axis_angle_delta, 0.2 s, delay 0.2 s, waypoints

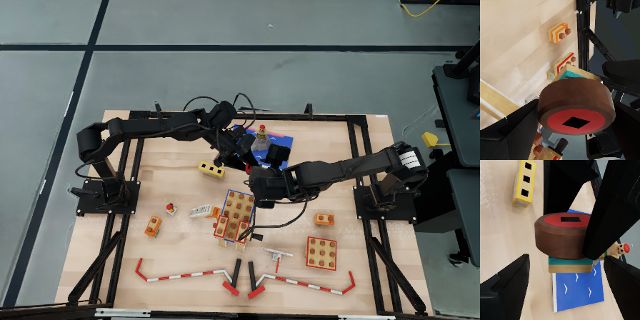R 41 -40 215, 59 44 -68, 80 -24 54, 54. L 51 -7 216, -44 -75 -50, -10 -51 85, 51. Camera -307 13 1034, 42 1 -91, 2 -100 0

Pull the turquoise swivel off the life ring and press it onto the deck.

right position: 0.2 0.2 -0.3; rotation: -0.10 0.81 0.58 0.7; gripper: 1.2
left position: 0.1 0.0 0.0; rotation: -0.14 -0.31 0.94 0.2; gripper: 1.1
